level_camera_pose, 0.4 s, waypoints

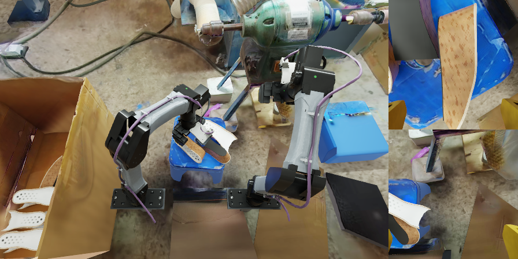R 285 618 459, 0 88 48, 100 2 -2, 93. L -18 819 413, 5 99 -9, -64 -4 -76, 78. Camera 1137, 0 88 47, 100 0 0
R571654365500588548600502498093 L496705353505599491436496424078

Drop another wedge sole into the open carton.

L495724349499599489436491424078
